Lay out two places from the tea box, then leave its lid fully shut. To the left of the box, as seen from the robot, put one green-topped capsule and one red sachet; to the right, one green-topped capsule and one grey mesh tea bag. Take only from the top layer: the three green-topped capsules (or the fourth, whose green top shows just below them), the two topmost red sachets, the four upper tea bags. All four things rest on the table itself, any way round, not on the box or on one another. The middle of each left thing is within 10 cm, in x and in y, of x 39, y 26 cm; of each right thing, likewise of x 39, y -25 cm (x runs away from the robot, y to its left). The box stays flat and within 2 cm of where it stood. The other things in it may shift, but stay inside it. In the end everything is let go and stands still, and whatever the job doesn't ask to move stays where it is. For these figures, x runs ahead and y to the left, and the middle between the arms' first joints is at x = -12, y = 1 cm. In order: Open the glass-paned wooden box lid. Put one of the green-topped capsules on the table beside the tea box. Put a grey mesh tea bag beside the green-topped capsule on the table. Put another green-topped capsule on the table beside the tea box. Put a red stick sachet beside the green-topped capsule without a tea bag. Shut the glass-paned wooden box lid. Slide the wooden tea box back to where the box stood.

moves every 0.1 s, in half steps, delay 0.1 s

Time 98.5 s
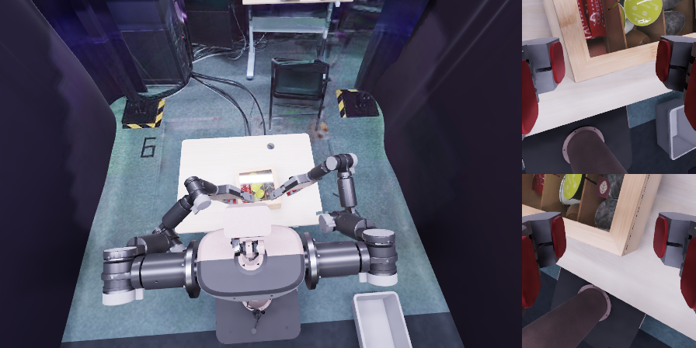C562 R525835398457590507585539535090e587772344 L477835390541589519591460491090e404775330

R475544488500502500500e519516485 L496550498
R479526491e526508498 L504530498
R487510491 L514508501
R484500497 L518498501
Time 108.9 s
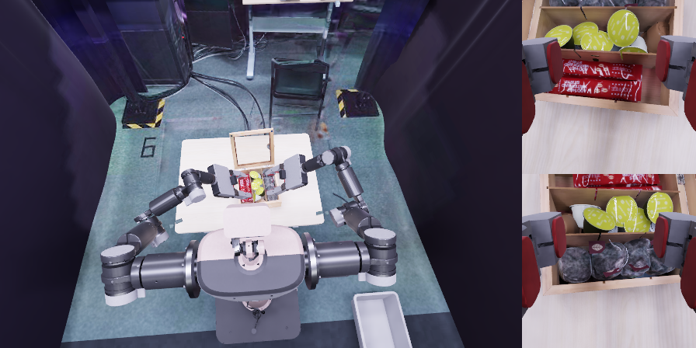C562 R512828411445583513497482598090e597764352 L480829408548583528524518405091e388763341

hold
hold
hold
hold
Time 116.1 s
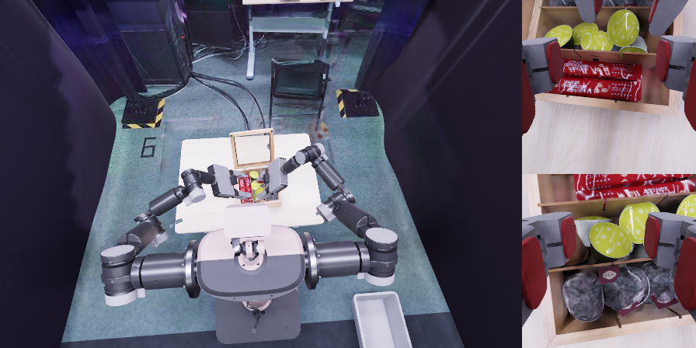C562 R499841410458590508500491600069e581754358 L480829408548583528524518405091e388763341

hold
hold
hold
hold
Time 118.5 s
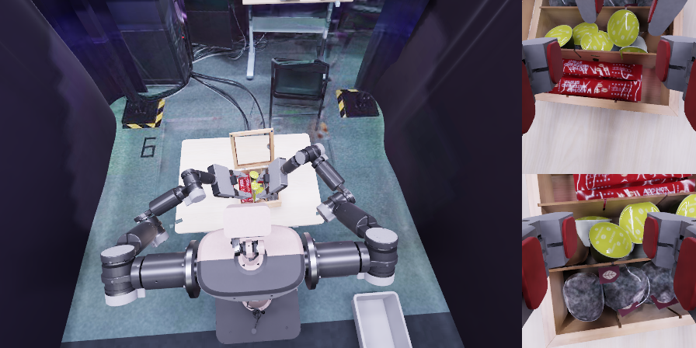C562 R499841410458590508500491600069e581754358 L480829408548583528524518405091e388763341

hold
hold
hold
hold
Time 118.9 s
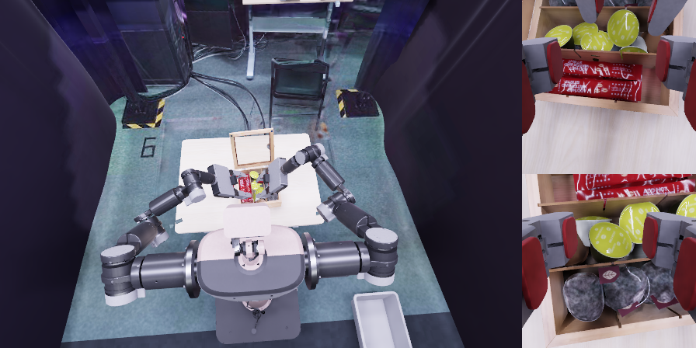C562 R499841410458590508500491600070e581754358 L480829408548583528524518405091e388763341

hold
hold
hold
hold
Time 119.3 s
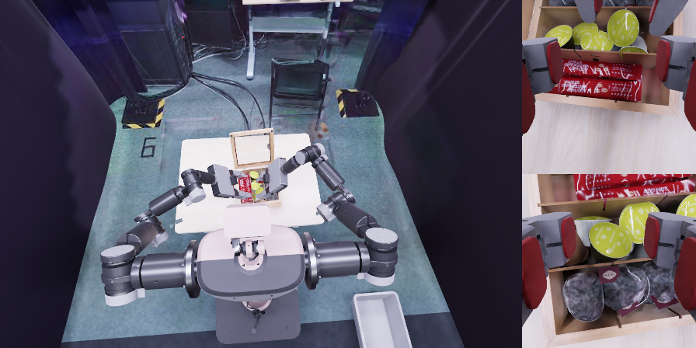C562 R499841410458590508500491600071e581754358 L480829408548583528524518405091e388763341

hold
hold
hold
hold
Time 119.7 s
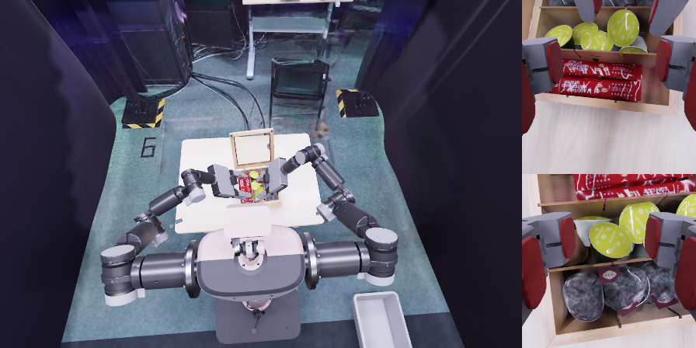C562 R499841410458590508500491600071e581754358 L480829408548583528524518405091e388763341

hold
hold
hold
hold
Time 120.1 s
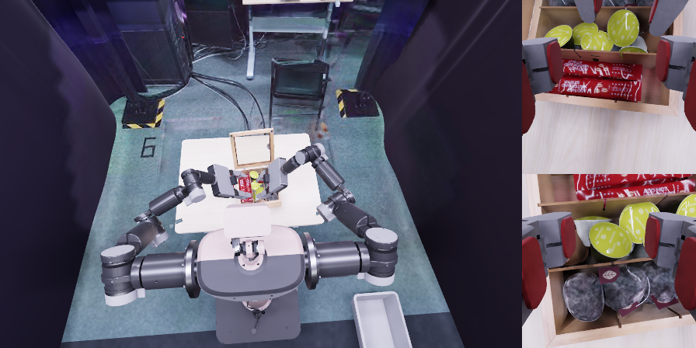C562 R499841410458590508500491600070e581754358 L480829408548583528524518405091e388763341

hold
hold
hold
hold
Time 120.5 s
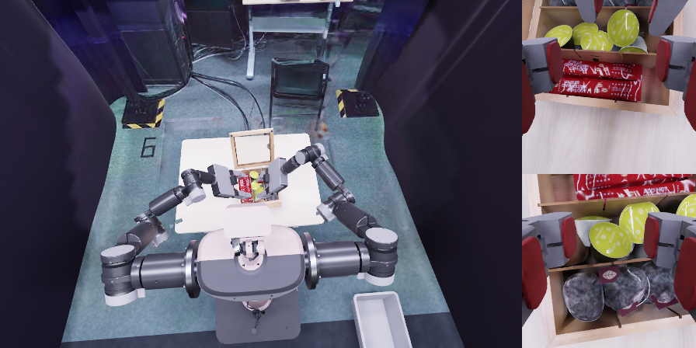C562 R499841410458590508500491600069e581754358 L480829408548583528524518405091e388763341

hold
hold
R498514502
R496528504
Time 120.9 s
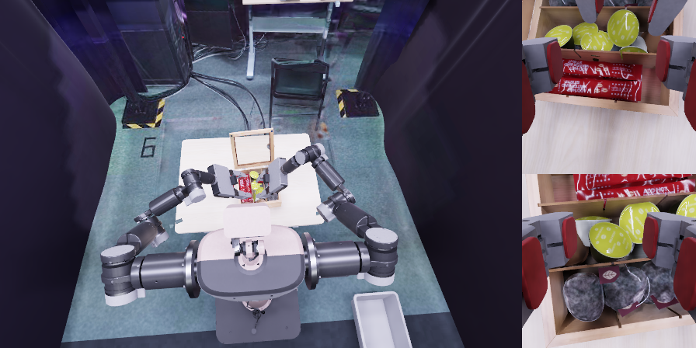C562 R499842410458590509501491600071e581754358 L480829408548583528524518405091e388763341

R496528502
R494524502
R496520502e504490506
R498516502e506490506
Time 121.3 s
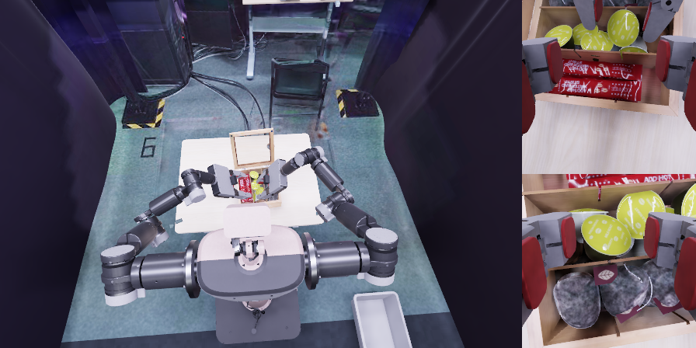C562 R498847411458590509501491600070e580754358 L480829408548583528524518405091e388763341

R502516502
R496514500
R496514500
R498516500
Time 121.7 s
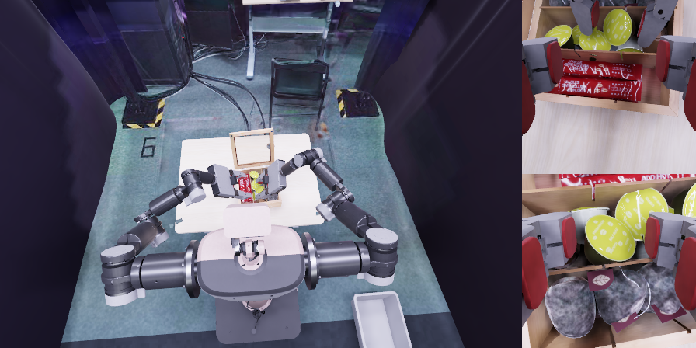C562 R498850412458590510501490599071e580752359 L480829408548583528524518405091e388763341

R498510500
hold
hold
hold
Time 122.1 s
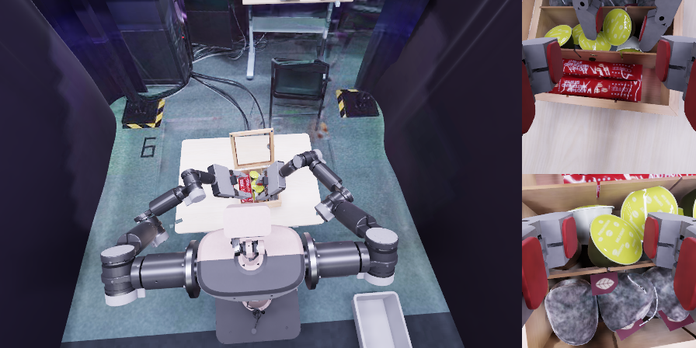C562 R497852412458590509500490600069e579752359 L480829408548583528524518405091e388763341

hold
R500498500500502500479
R500498500500500500479
R500500500500500500506
hold
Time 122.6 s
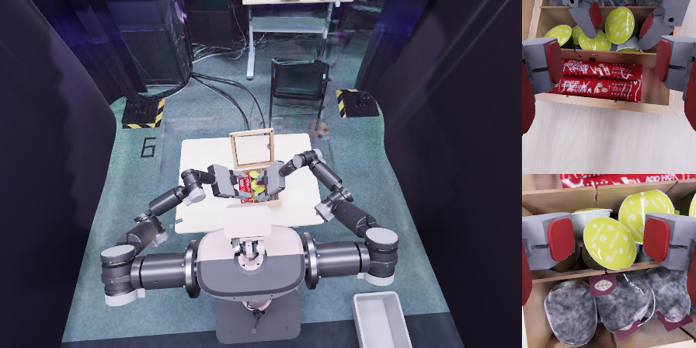C562 R497851412458590509501490600047e579752359 L480829408548583528524518405091e388763341

R500500500500500500505
hold
R502488498
R504478498
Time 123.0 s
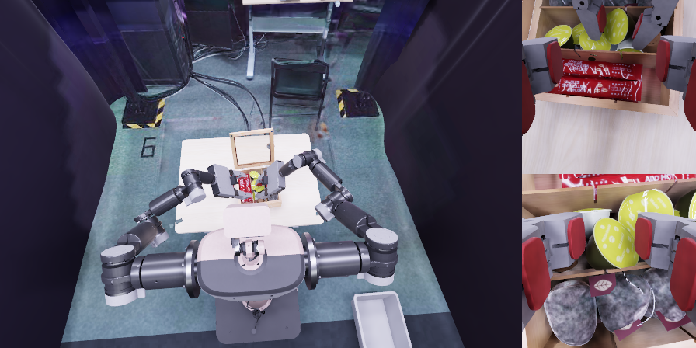C562 R497850412458590509501490599048e579752359 L480829408548583528524518405091e388763341

R506466498e522496507
R510460497e526496508
R514454497
R512448497
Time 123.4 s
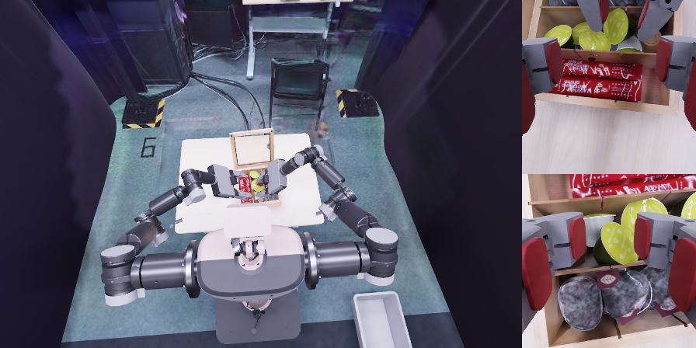C562 R498843410458590509501491600048e583752360 L480829408548583528524518405091e388763341

R506468500
R502492502
hold
hold
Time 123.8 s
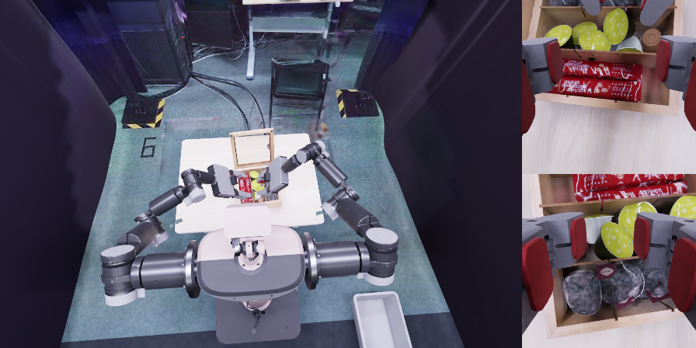C562 R499838410458590509500490600048e585751361 L480829408548583528524518405091e388763341

hold
hold
hold
hold
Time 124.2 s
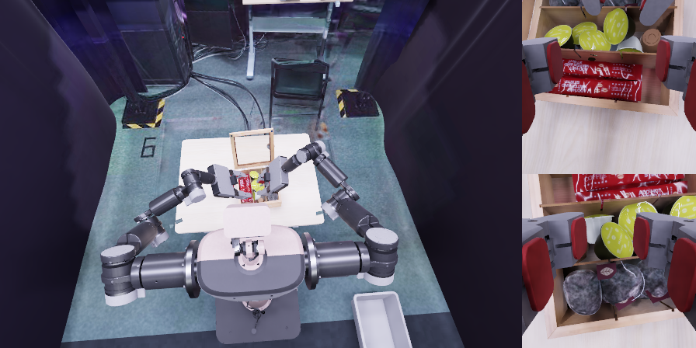C562 R500838410458590509500490600046e585751361 L480829408548583528524518405091e388763341

hold
hold
hold
hold
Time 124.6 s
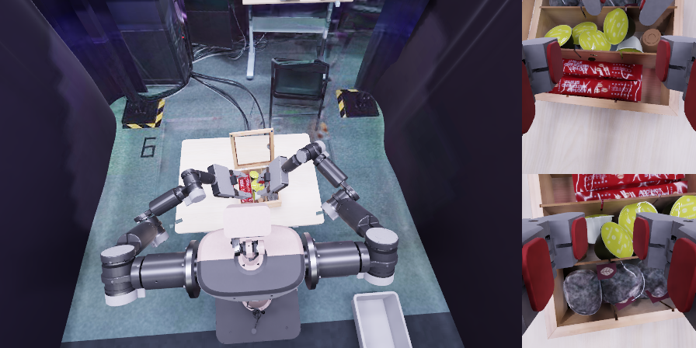C562 R500838410458590509500490600046e585751361 L480829408548583528524518405091e388763341

hold
hold
hold
hold
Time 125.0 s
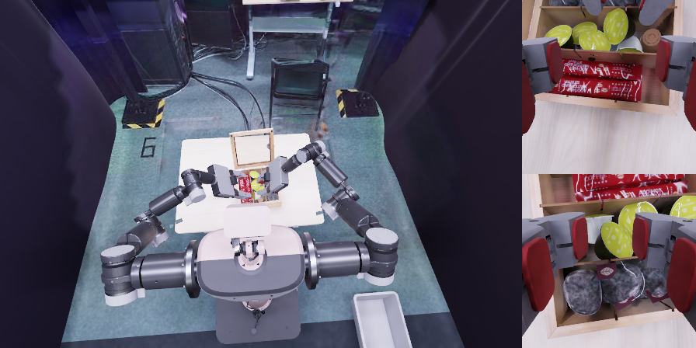C562 R500838410458590509500490600047e585751361 L480829408548583528524518405091e388763341

hold
hold
hold
hold
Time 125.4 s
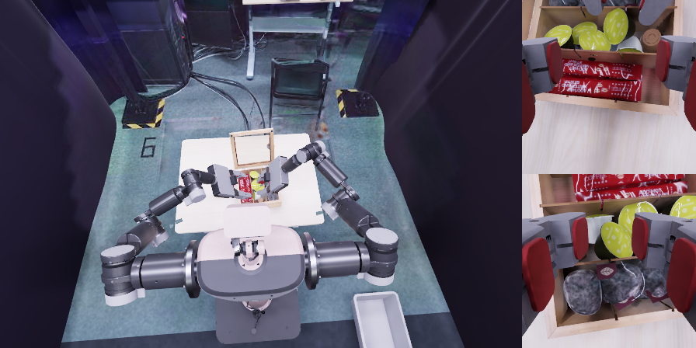C562 R500838410458590509500490600047e585751361 L480829408548583528524518405091e388763341

hold
hold
hold
hold
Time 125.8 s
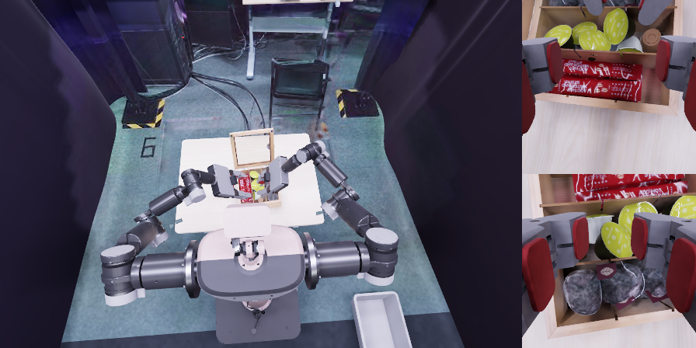C562 R500838410458590509500490600047e585751361 L480829408548583528524518405091e388763341

hold
hold
hold
R500500500500500500505
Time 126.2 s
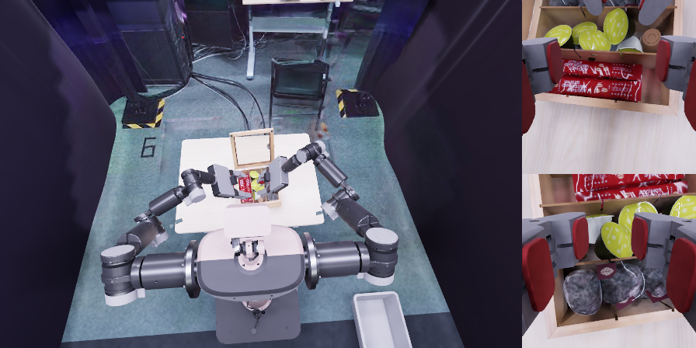C562 R500838410458590509500490600048e585751361 L480829408548583528524518405091e388763341

hold
hold
hold
hold
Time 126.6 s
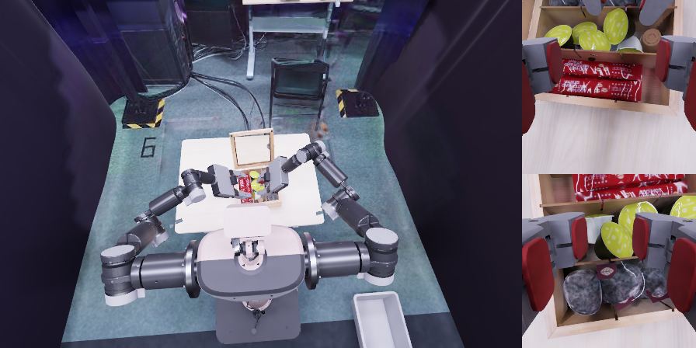C562 R500838410458590509500490600051e585751361 L480829408548583528524518405091e388763341

hold
hold
hold
hold
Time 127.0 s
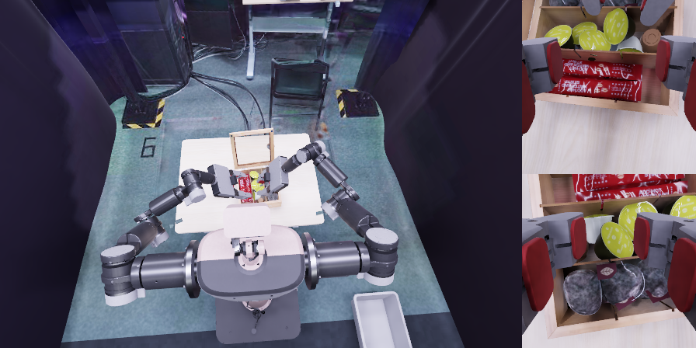C562 R500838410458590509500490600051e585751361 L480829408548583528524518405091e388763341

hold
hold
hold
hold
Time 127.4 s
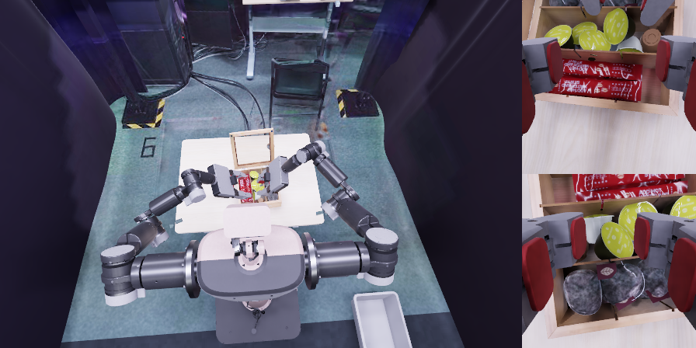C562 R500838410458590509500490600051e585751361 L480829408548583528524518405091e388763341

hold
hold
hold
hold
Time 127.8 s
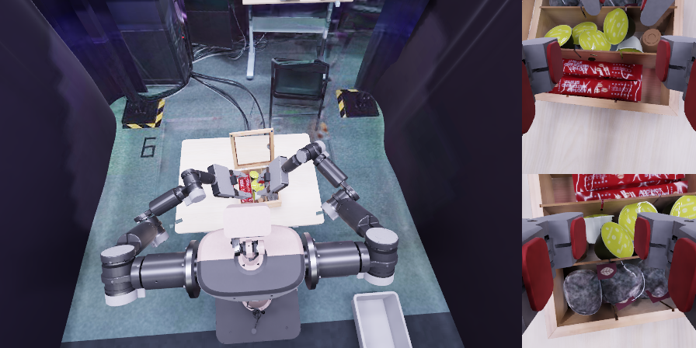C562 R500838410458590509500490600050e585751361 L480829408548583528524518405091e388763341

hold
hold
hold
hold
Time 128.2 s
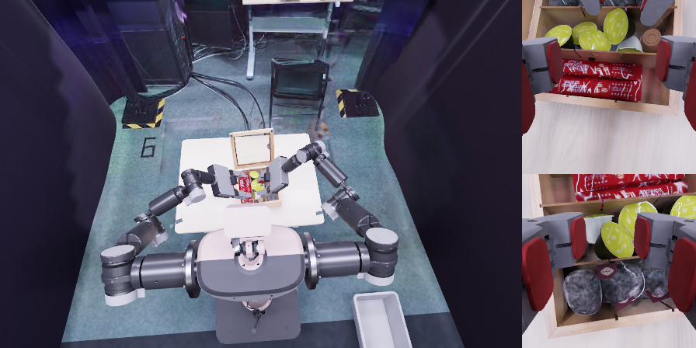C562 R500838410458590509500490600050e585751361 L480829408548583528524518405091e388763341

hold
hold
hold
hold
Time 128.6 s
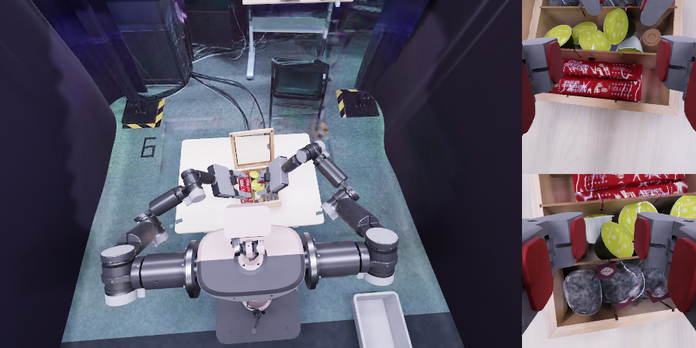C562 R500838410458590509500490600049e585751361 L480829408548583528524518405091e388763341

hold
hold
hold
hold
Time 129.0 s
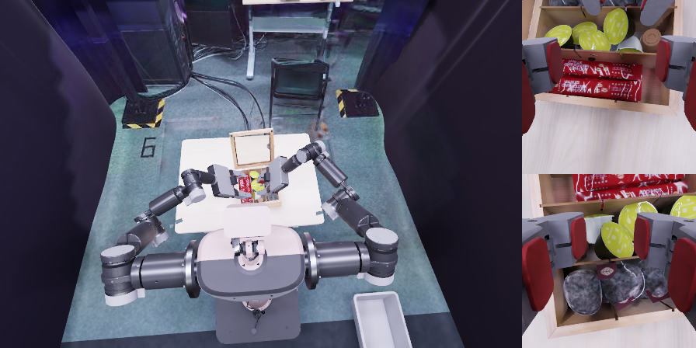C562 R500838410458590509500490600048e585751361 L480829408548583528524518405091e388763341

hold
hold
hold
hold
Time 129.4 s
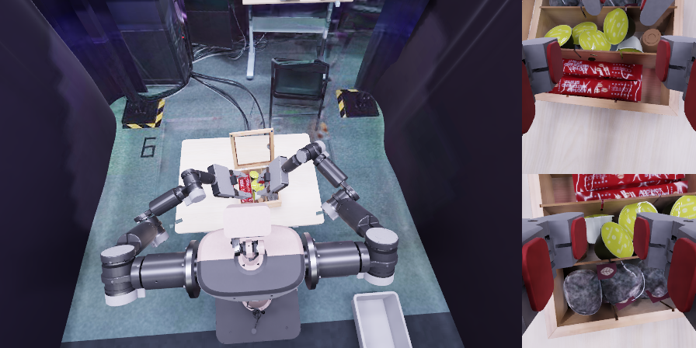C562 R500838410458590509500490600048e585751361 L480829408548583528524518405091e388763341

hold
hold
hold
hold
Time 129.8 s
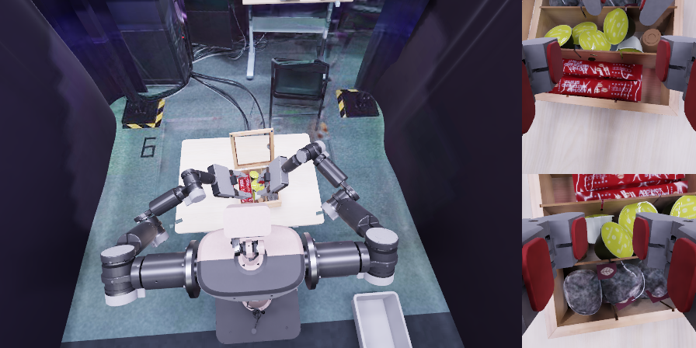C562 R500838410458590509500490600047e585751361 L480829408548583528524518405091e388763341

hold
hold
hold
hold
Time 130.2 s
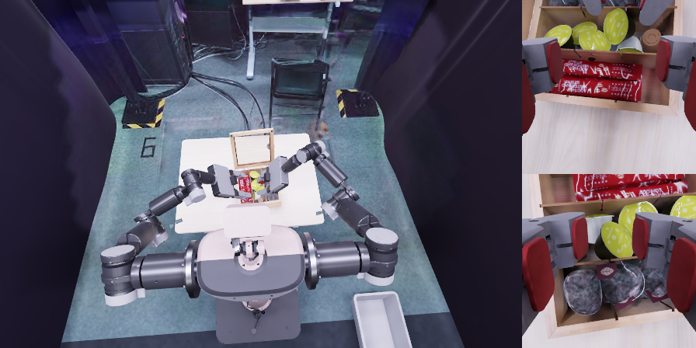C562 R500838410458590509500490600047e585751361 L480829408548583528524518405091e388763341

hold
hold
hold
hold
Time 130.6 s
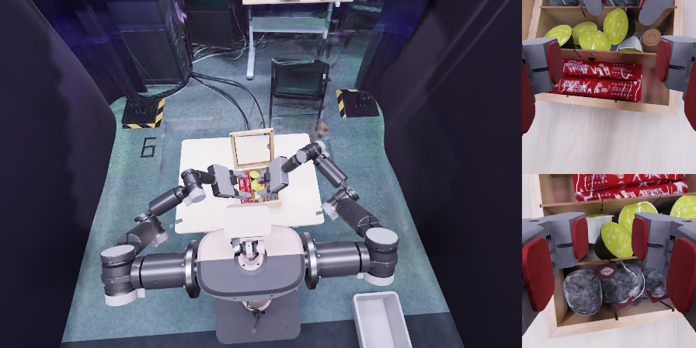C562 R500838410458590509500490600048e585751361 L480829408548583528524518405091e388763341

hold
hold
hold
hold
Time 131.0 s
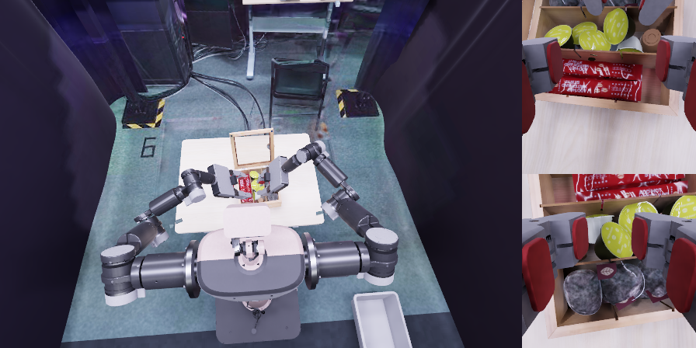C562 R500838410458590509500490600048e585751361 L480829408548583528524518405091e388763341

hold
hold
hold
hold
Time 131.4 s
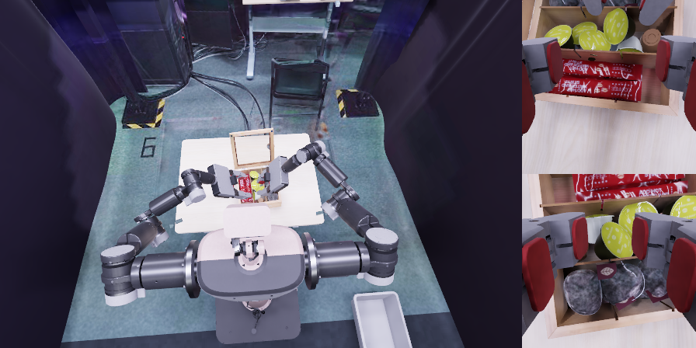C562 R500838410458590509500490600051e585751361 L480829408548583528524518405091e388763341

hold
hold
hold
hold
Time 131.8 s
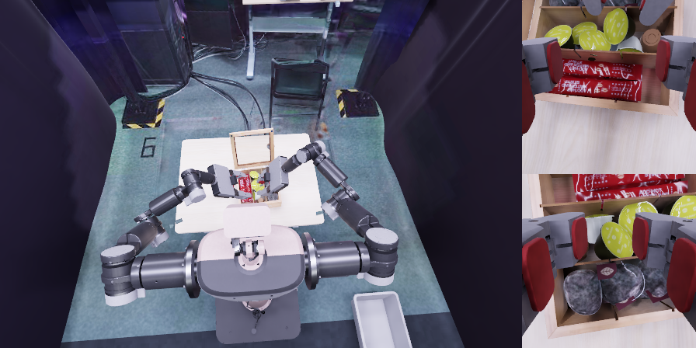C562 R500838410458590509500490600051e585751361 L480829408548583528524518405091e388763341

hold
hold
hold
hold
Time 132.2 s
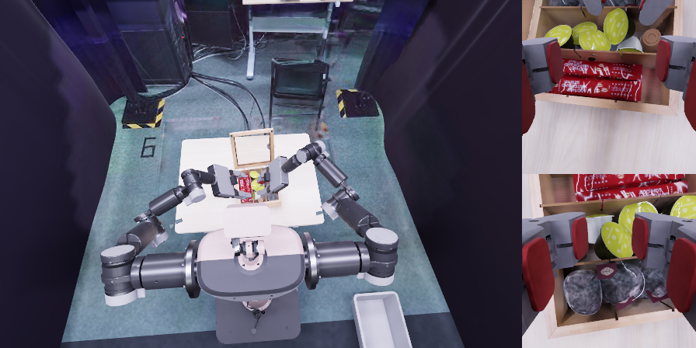C562 R500838410458590509500490600049e585751361 L480829408548583528524518405091e388763341

hold
hold
hold
hold
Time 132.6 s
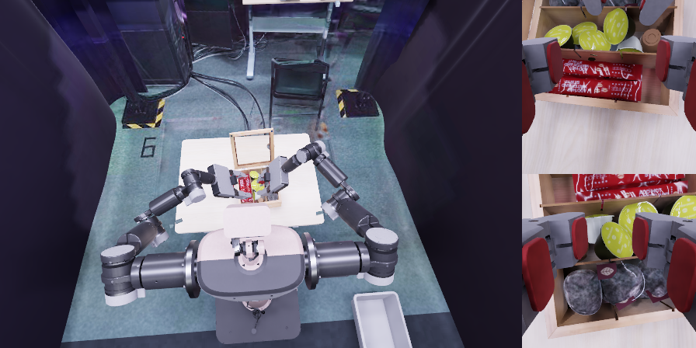C562 R500838410458590509500490600049e585751361 L480829408548583528524518405091e388763341

hold
hold
hold
hold
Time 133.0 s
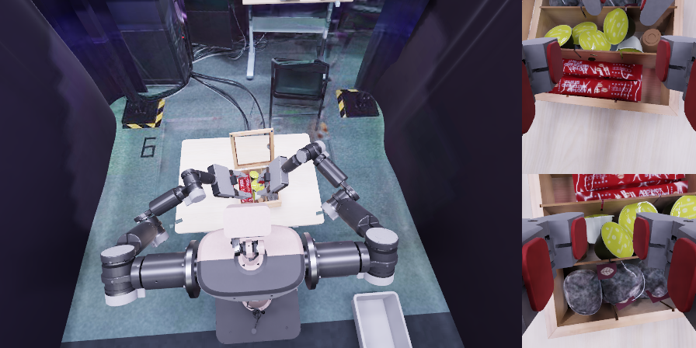C562 R500838410458590509500490600050e585751361 L480829408548583528524518405091e388763341

hold
hold
hold
hold
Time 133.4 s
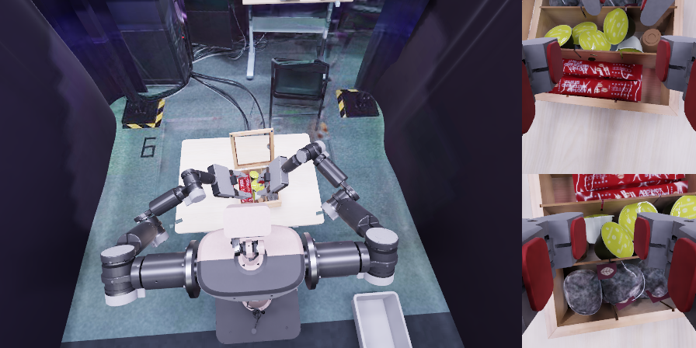C562 R500838410458590509500490600051e585751361 L480829408548583528524518405091e388763341

hold
hold
hold
hold
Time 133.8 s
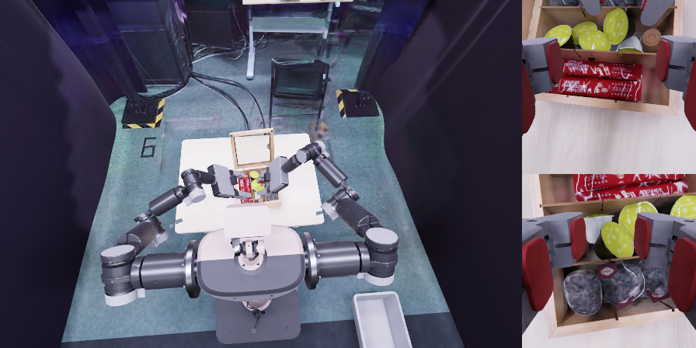C562 R500838410458590509500490600051e585751361 L480829408548583528524518405091e388763341

hold
hold
hold
hold
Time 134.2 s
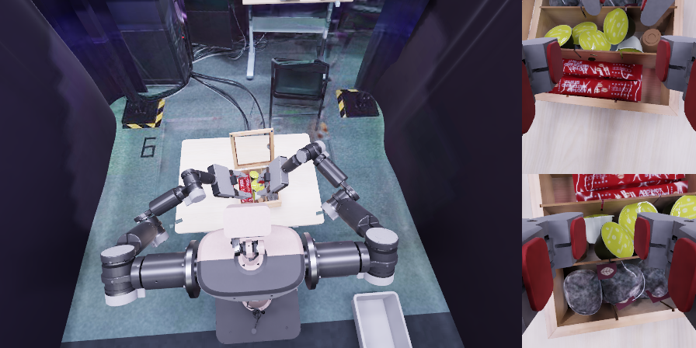C562 R500838410458590509500490600050e585751361 L480829408548583528524518405091e388763341

hold
hold
hold
hold
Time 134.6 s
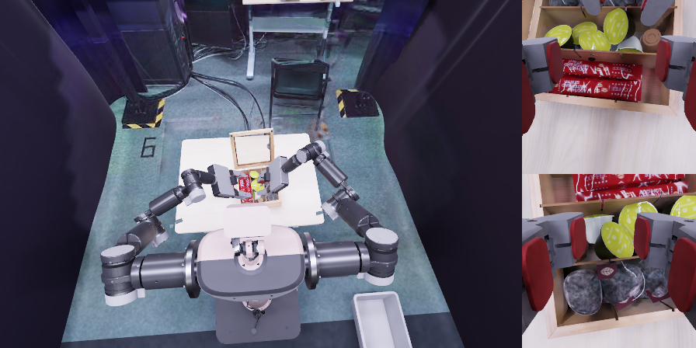C562 R500838410458590509500490600050e585751361 L480829408548583528524518405091e388763341

hold
hold
hold
hold
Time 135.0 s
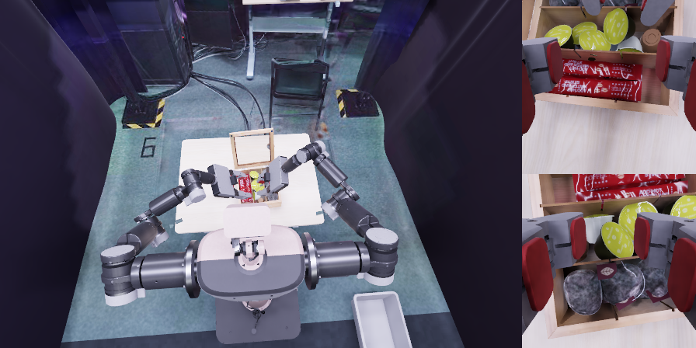C562 R500838410458590509500490600049e585751361 L480829408548583528524518405091e388763341

hold
hold
hold
hold
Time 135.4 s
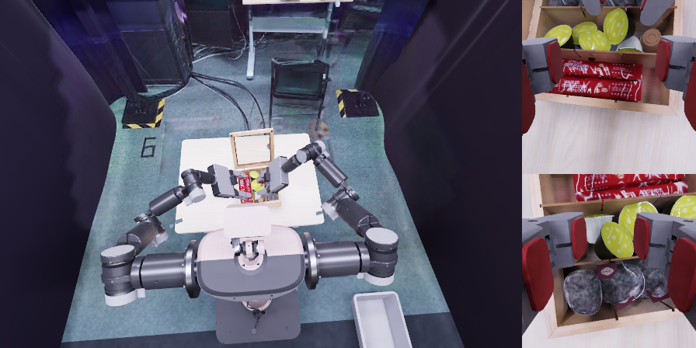C562 R500838410458590509500490600048e585751361 L480829408548583528524518405091e388763341

hold
hold
hold
hold
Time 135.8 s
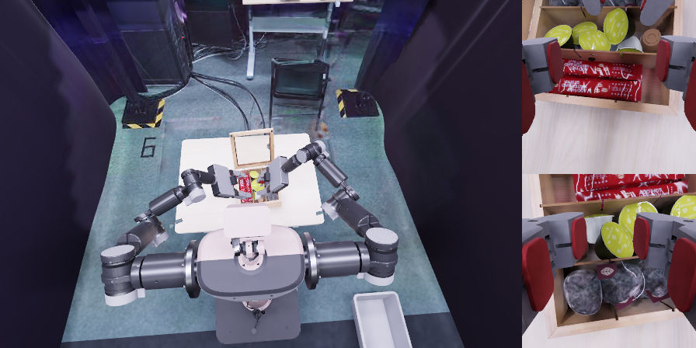C562 R500838410458590509500490600048e585751361 L480829408548583528524518405091e388763341

hold
hold
hold
hold
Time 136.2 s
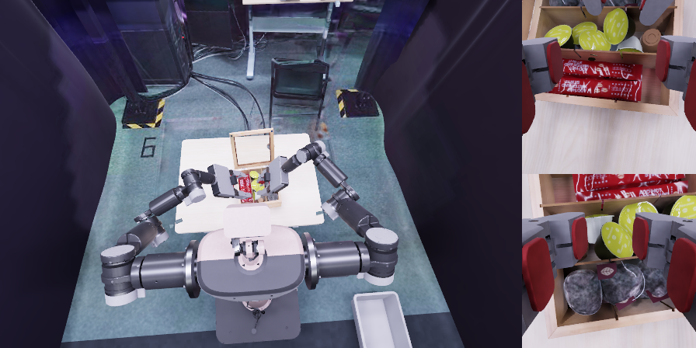C562 R500838410458590509500490600048e585751361 L480829408548583528524518405091e388763341

hold
hold
hold
hold
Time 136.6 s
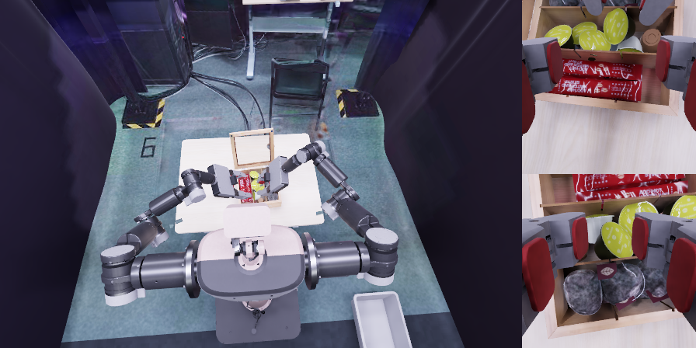C562 R500838410458590509500490600047e585751361 L480829408548583528524518405091e388763341

hold
R490500525515498491500
R479500551527496482500
R474502552527494480500
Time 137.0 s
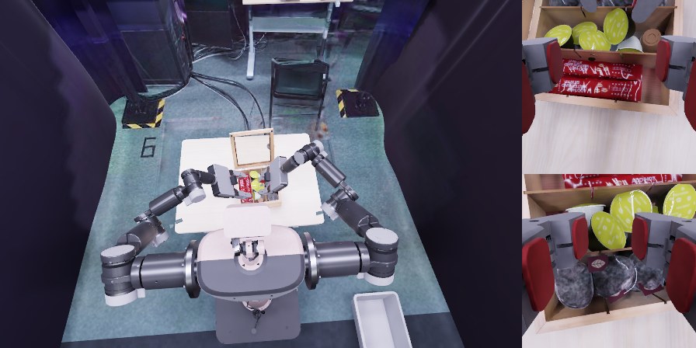C562 R499839416465592518499481598048e581749361 L480829408548583528524518405091e388763341

R477504549525496482500
R486518531515498489500
R493532514506498496500e484478505
R498522498e503486508
